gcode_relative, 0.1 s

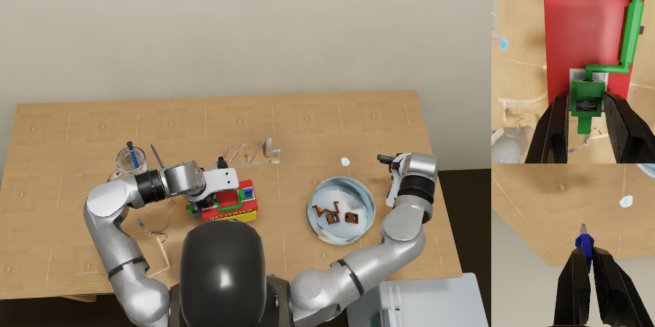R 311 -396 152, 39 -10 -91, 25 97 1, 6. L 260 49 124, 4 -17 -98, -98 -19 0, 25. Camera -42 -15 1046, 39 -3 -92, -4 -100 1

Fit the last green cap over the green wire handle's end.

T1 G91 G1 X0.0 Y0.0 Z0.0 A0.0 B0.0 C0.0 S0.0
T2 G91 G1 X0.1 Y-0.4 Z-0.3 A-1.7 B-0.4 C0.1 S0.0
